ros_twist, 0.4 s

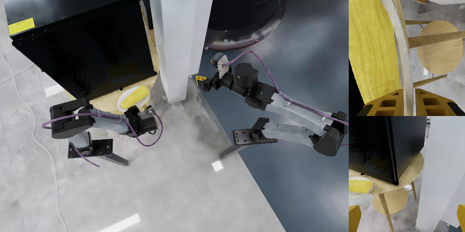R 236 -153 270, 69 67 -28, 70 -71 0, 93. L 180 181 30, 80 10 -59, -54 -28 -79, 7. Camera -197 2 978, 33 -2 -95, -7 -100 -1

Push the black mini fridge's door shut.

right_twist: {linear: {x: 0.000, y: 0.000, z: 0.000}, angular: {x: 0.00, y: 0.00, z: 0.00}}
right_gripper: {position: 0.093}
left_twist: {linear: {x: 0.002, y: -0.005, z: -0.027}, angular: {x: 0.02, y: 0.06, z: 0.00}}
left_gripper: {position: 0.000}
